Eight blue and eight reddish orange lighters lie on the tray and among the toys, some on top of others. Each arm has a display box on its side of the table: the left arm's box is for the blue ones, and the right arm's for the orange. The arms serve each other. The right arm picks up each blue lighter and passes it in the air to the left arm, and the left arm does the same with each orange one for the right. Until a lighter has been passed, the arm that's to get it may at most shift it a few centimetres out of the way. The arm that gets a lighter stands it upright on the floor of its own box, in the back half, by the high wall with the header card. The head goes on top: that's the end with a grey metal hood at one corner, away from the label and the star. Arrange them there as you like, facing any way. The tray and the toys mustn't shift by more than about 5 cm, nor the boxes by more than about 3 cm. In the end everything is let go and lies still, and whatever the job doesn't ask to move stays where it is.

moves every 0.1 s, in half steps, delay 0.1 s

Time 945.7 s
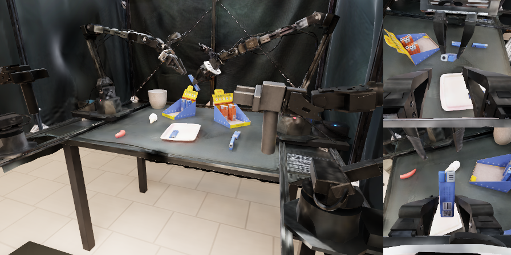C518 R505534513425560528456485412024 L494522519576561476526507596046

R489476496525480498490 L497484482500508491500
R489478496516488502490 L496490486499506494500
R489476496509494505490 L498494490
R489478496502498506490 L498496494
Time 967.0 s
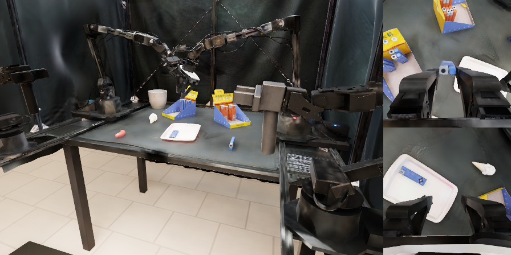C518 R488546501458590510538527412046 L490536539558582498482515597024

R485538461507460475500 L497538554501472517490
R487538460505460476500 L495538554502472519490
R487540460505460476500 L493538555501472517490
R489538459505460476500 L492536556501472517490
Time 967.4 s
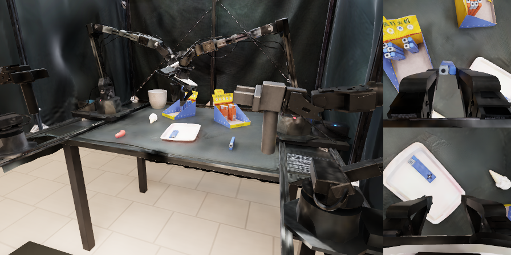C518 R486555497471596505562523425046 L490543547549587507465513593024

R491536458503460477500 L489536555503472516490
R495536459503460477500 L489534555503470516490
R494536457501458478500 L488534553503470516490
R497536458501458478500 L494544557503472516490
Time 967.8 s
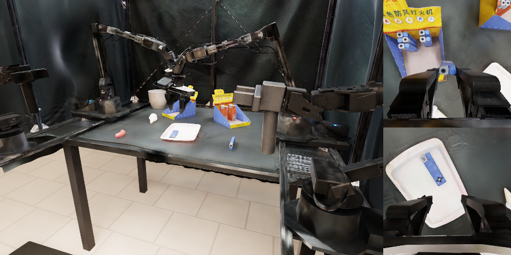C518 R484564491487599502583512445046 L488549556537592515446508584024

R497536458499458478500 L500550561505474515490
R499520468498472486500 L500536546502482510490
R500516476499476492500 L505536537503488507490
R499516478499476494500 L511536530502492504490
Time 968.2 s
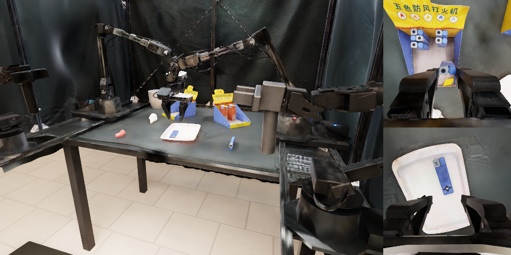C518 R484570487496600500592503460046 L488555562530593520437504578024

R500518480499476494500 L513538529502492504490
R500514480500478496500 L512532528502494504490
R499504483499486498500 L505522522
R498502486500486500500 L503518518
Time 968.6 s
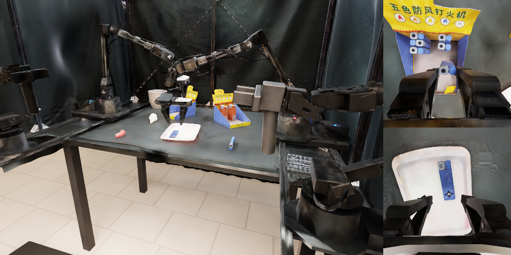C518 R484575486500600499596500471046 L490561565528594521435502576024

R499502487500486500500 L505516515
R501504487500486500500 L505516515
R501506487500486500500 L503516518
R503508486499486498500 L504516520
